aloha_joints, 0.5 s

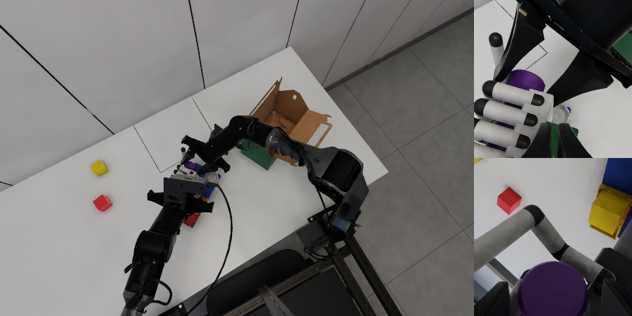R joints 26 108 -83 50 52 45, 362 7 213, 12 72 -68, -68 -44 -59, 55. L joints -42 77 -65 1 35 -2, 293 39 288, 53 -51 -68, -67 -74 3, 4. Camera 79 19 1038, 27 -16 -95, -51 -86 0
[-0.730, 1.343, -1.136, 0.016, 0.607, -0.028, 0.04, 0.447, 1.889, -1.457, 0.874, 0.914, 0.793, 0.55]

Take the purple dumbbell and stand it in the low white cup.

[-0.856, 1.314, -1.054, 0.342, 0.557, -0.445, 0.03, 0.448, 1.895, -1.452, 0.880, 0.891, 0.787, 0.56]
